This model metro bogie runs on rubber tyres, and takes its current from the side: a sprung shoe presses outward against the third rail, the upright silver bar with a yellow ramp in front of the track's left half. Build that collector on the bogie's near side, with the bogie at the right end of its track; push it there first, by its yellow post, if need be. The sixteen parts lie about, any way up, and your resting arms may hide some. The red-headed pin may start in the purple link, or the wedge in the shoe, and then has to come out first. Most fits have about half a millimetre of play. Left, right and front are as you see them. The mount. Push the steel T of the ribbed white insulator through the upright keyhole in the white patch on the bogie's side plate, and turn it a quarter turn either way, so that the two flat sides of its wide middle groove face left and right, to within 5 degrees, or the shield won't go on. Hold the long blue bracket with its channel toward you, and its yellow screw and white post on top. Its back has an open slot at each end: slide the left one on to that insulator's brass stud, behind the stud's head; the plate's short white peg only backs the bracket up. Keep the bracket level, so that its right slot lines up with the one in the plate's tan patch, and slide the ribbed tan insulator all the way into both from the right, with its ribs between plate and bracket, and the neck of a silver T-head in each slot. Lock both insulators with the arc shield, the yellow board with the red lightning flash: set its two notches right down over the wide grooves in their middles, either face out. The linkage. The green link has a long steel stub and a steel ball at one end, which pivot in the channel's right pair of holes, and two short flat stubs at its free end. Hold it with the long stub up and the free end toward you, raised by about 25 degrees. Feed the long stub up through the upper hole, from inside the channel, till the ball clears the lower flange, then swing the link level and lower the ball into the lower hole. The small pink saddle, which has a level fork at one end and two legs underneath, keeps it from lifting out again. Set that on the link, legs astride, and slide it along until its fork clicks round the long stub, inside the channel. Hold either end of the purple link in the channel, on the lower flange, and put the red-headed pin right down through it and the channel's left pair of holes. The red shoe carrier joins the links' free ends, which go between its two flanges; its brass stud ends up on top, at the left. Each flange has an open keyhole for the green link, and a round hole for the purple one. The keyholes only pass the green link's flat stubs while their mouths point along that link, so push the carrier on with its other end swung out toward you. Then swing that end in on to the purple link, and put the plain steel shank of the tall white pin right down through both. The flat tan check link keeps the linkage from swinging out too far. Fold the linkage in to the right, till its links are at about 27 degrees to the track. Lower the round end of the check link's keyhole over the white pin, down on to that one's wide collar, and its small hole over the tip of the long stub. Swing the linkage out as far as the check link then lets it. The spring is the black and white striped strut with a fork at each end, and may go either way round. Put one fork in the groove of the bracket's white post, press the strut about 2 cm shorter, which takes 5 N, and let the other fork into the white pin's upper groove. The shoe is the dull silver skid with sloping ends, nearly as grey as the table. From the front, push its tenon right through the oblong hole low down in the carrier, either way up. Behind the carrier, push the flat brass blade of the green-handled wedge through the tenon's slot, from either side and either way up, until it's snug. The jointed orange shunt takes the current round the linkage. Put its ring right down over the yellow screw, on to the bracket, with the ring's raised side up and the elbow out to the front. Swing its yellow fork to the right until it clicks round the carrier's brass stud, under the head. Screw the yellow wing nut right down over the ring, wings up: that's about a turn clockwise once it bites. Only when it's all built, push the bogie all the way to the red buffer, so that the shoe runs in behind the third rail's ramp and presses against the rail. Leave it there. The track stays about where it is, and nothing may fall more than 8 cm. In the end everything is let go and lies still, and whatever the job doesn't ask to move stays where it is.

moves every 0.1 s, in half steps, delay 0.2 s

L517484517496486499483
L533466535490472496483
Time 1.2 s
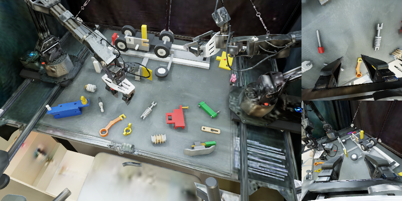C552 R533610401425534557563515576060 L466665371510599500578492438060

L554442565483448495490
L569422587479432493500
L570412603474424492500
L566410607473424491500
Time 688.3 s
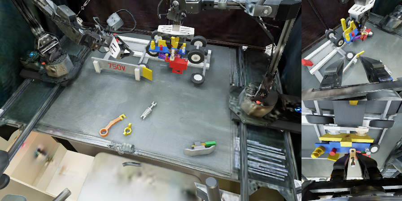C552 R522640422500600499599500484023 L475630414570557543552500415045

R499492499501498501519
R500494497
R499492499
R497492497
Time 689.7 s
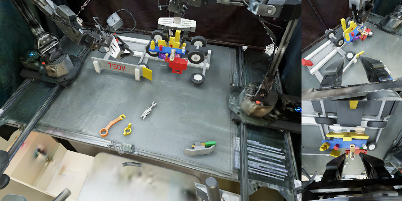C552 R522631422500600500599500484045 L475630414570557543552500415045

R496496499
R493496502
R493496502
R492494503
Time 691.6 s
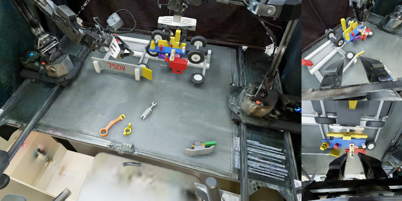C552 R522629421501600501599499486022 L475630414570557543552500415045

R491452469510484498500
R495484487506492500500
R499502499
R501508501
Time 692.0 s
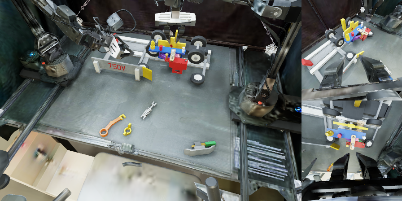C552 R520621415503600506600498496021 L475630414570557543552500415045

R504510498
R504510498500498500500
R503502500
R503502503
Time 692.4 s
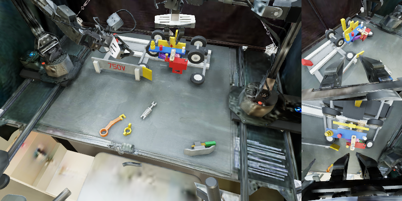C552 R520624415503600507600498496021 L475630414570557543552500415045

R504502504499500499500
R504500504
R504500504
R502498504
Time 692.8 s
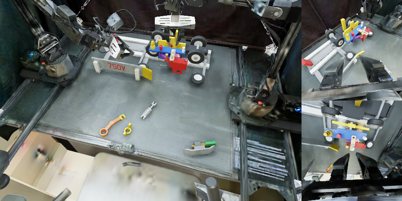C552 R520624415503600506600497496021 L475630414570557543552500415045

hold
hold
hold
R502500504
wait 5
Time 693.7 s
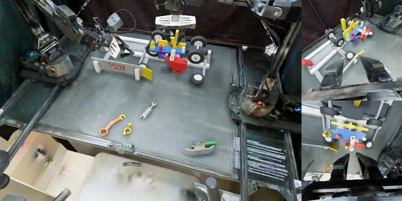C552 R520625415503600506600497496021 L475630414570557543552500415045

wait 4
R503520506500502497500
R506538508
R507536510
R509536505
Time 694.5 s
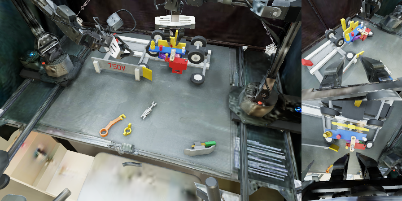C552 R520626416503600506600497496021 L475630414570557543552500415045

R509536503
R508536500
R507528498
R508524500
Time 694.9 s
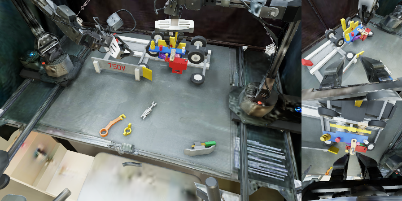C552 R520631417503600506600497495021 L475630414570557543552500415045

R510524498
R508526500
R506514494
R505506489499500499500
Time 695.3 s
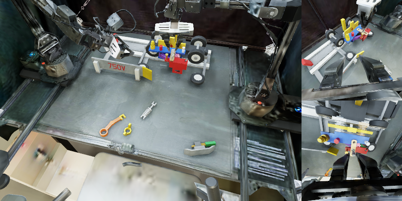C552 R520634417503600506600497495021 L475630414570557543552500415045

R505502489
R505504491
R505504491
R505504491
R505502491
R505504491
R507504493
R505504491
R505504491
R505504491
R505504491
R505504491
R505504491
R507500487500498500500
R508496483
R507496484
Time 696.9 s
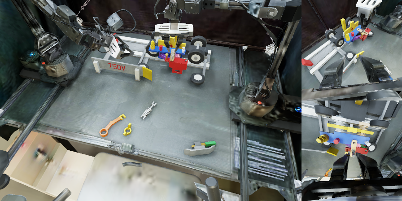C552 R520634417503600506600497495021 L475630414570557543552500415045

R505496486
R503500491
R501506496
R501506496
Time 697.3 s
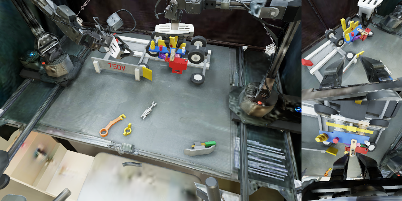C552 R521634417503600506600497496021 L475630414570557543552500415045

R501506496
R503506494
R503506494
R503502494
R503504494
R503506494
R503506494
R503506494
R503506494
R503506494
R503502494
R503504494
R503502497
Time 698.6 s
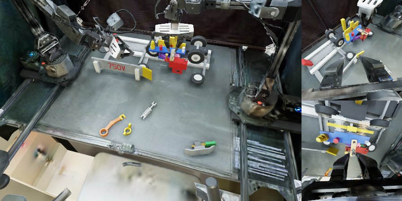C552 R520634417503600506600497496021 L475630414570557543552500415045

R503502497
R501502496
R501502496
hold
hold
R501500496
R501500496
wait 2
R501500496499500499479
R501500499500500500479
R500498500500500500490
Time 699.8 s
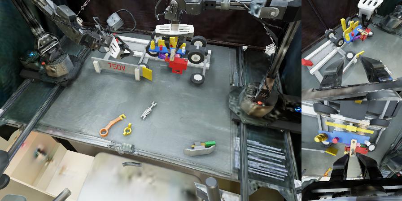C552 R521635416504600506600497496011 L475630414570557543552500415045

R500500500500500500490
R500500500500500500490
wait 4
R490498493497498503490
R481498488494496506490
R481498491494496506490
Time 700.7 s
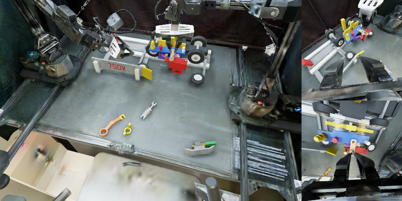C552 R521635416503600506600497496011 L475630414570557543552500415045

R480498489496498504490
R477498489
R477498489
R477498489
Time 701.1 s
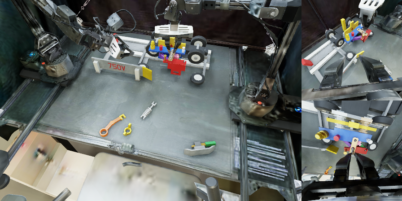C552 R519635414502600503600499497011 L475630414570557543552500415045

R477498489
R477498489
R481496493
R487496496
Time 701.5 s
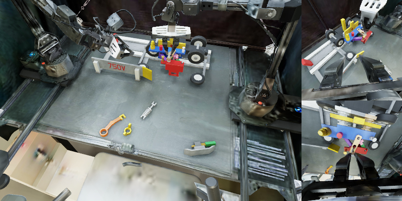C552 R516635413502600503600499497011 L475630414570557543552500415045

R490496496
R490496496
R491496497
R491498497
R490496496
R490496496
R490496496
R490496496
R490496496
R490496496
R491496497
R493496496
R493496496
R493496496
R493496496
R491496497
R493496499
R493498499501500501527
R494498500501500501527
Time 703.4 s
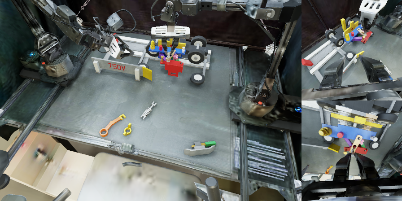C552 R516635413502600503600498497011 L475630414570557543552500415045

R496498502500500500520
R503500508
R505498513
R506498511
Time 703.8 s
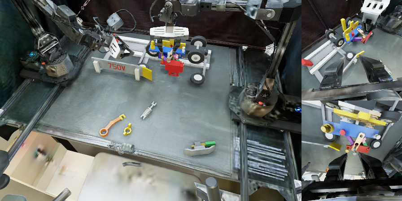C552 R514634411501600502600500498036 L475630414570557543552500415045

R506502511
R506482511503502500500
R507464510503502503500
R507452510
R506444508
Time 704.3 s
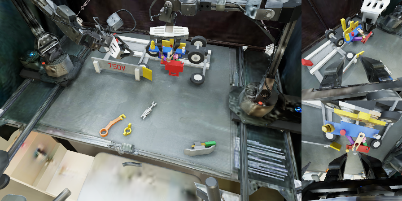C552 R514633411501600502600499498036 L475630414570557543552500415045

R506446511
R506452508
R507472510501502499500
R507488510
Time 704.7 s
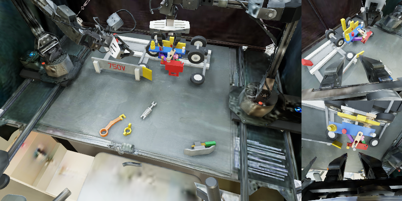C552 R514626411500600503600500498036 L475630414570557543552500415045

R507498510
R506498508
R507500510
R509500508
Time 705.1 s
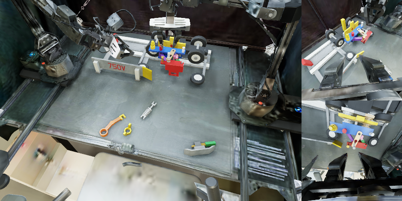C552 R514625411500600503600500498036 L475630414570557543552500415045

R509500508
R509500508
R509500508
R509500508
R509500508
R509500508
R509500508
R509500508
R510500510
R509500508
R509498508
R509500508
R509500508
R502492486
R495486462
R485488425497504497500
R478492402496506499500
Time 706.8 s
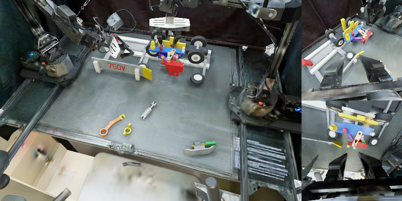C552 R513624409501600502600499497036 L475630414570557543552500415045

R466528399490516502500
R457560409486524506500
R457590418482532505500
R458604419479538505500
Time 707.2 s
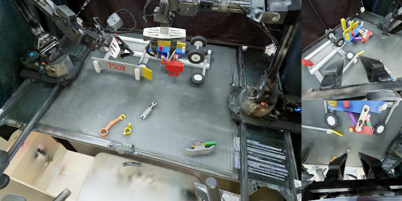C552 R507628391498600497599501489036 L475630414570557543552500415045

R464608413477542503500
R471610412476546499500
R482610417477546498500
R491608422480544495500
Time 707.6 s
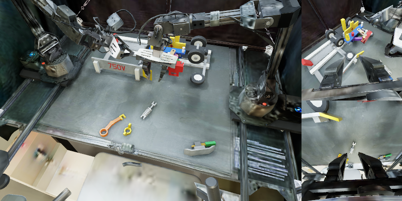C552 R498645375492598485593502463036 L475630414570557543552500415045

R496592449487530496500
R502578469493514496500
R500542494497506497500
R497514506500504500500
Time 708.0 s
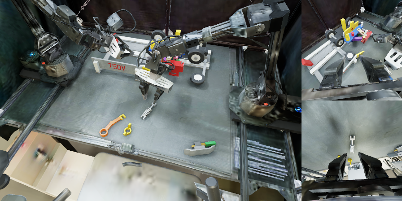C552 R495660364488597477584498446036 L475630414570557543552500415045

R500504508
R500502508
R503502506
R504504507
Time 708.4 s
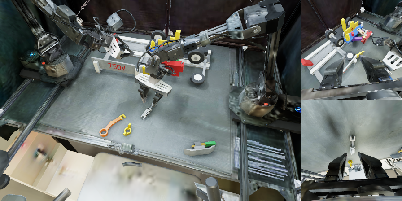C552 R495662363487597478584498445036 L475630414570557543552500415045

R503502506
R503502506
R504504507
R504502507
R504504507
R503502506
R503502506
R503502506
R506504506
R503502506
R510522504503502497500
R516538501504504498500
R518538501
R514538500
R508540500
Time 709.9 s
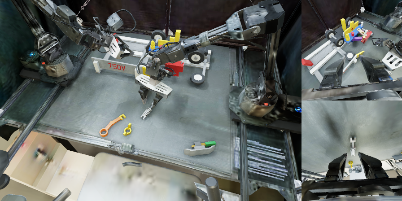C552 R495665363486597479583500444036 L475630414570557543552500415045

R508540500
R508534500
R510530498
R511528500
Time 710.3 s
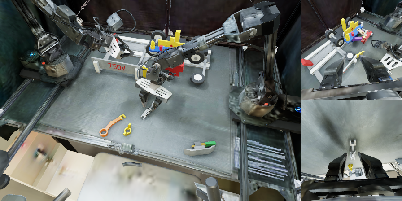C552 R494669363486597480583500444036 L475630414570557543552500415045

R503514500501498499500
R497502500
hold
hold
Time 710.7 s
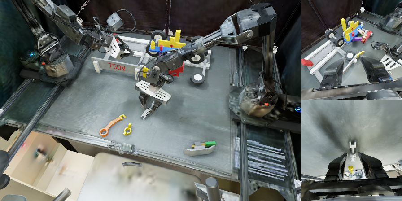C552 R494672362486597480583500444036 L475630414570557543552500415045

R500502506
R499502507
R500500506
R499500504
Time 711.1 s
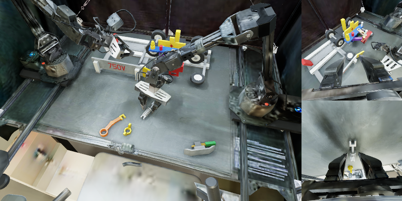C552 R494671361486597480583500445036 L475630414570557543552500415045

R502500504
R502500504
R500500506
R500500506
R502502504
R502502504
R502500504
R506498511500502500500
R512496517
R516494518500506500500
R514496514
R509492511
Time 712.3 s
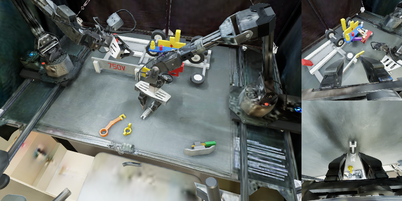C552 R494672362487597480583500444036 L475630414570557543552500415045

R507494507
R503496503499502501500
R500498500500500500500
R497500494
R496502493500498500500
R497502494
R496502496
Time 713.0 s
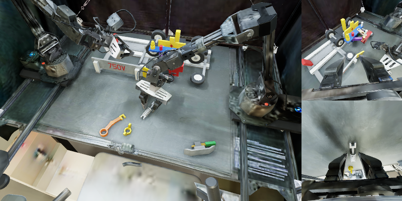C552 R494671362486597480583500444036 L475630414570557543552500415045

hold
hold
hold
hold
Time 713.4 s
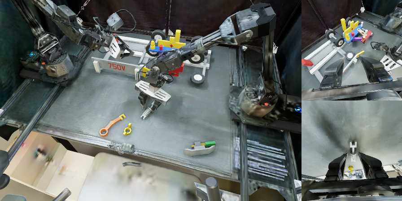C552 R494672362486597480583500444036 L475630414570557543552500415045

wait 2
R501500499500500500472
R501500499500500500472
R501500501500500500484
R499498501499500501490
R500500500500500500490
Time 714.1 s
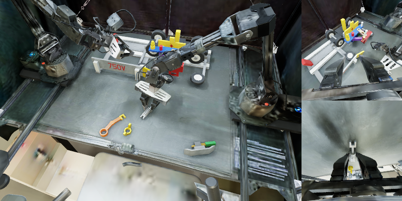C552 R494672362486597480583500444020 L475630414570557543552500415045

R501500501500500500490
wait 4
R500468508500502503490
R500442517500504503490
R505410532
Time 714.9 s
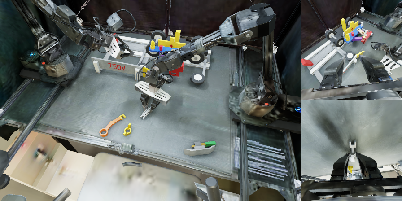C552 R494671362487597479583500445020 L475630414570557543552500415045

R507396548502506504490
R517386572502508504490
R526382586502508504490
R539384592503508503490
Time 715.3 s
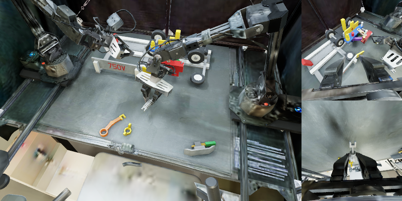C552 R496656367486597480582500443020 L475630414570557543552500415045

R548386592503508503490
R559386583504506501490
R564386580504506501490
R570398577503506500490
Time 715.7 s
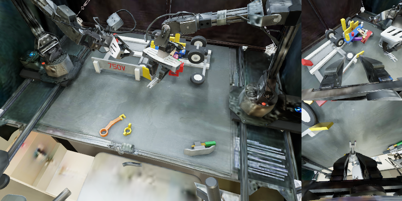C552 R504637382485597481580501440020 L475630414570557543552500415045

R573410575503506500490
R566468579501506496490
R557522585500504494490
R543556582498504496490
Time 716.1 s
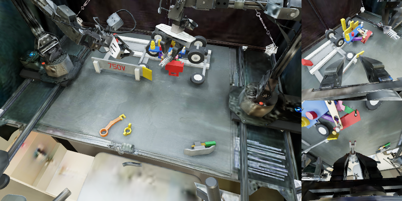C552 R517623395486597483579501439020 L475630414570557543552500415045

R534570574498504496490
R521564548
R515554525
R510546510
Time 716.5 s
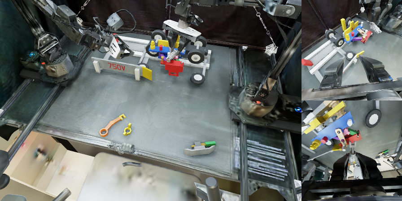C552 R522632409486598484578501438020 L475630414570557543552500415045

R509542503
R514536508
R519528515
R507514513499500499490
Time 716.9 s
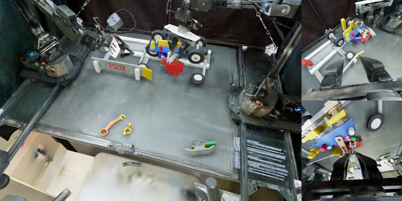C552 R523637409486598483578500438020 L475630414570557543552500415045

R493500504500498503490
R493500502
R494500503
R497500503
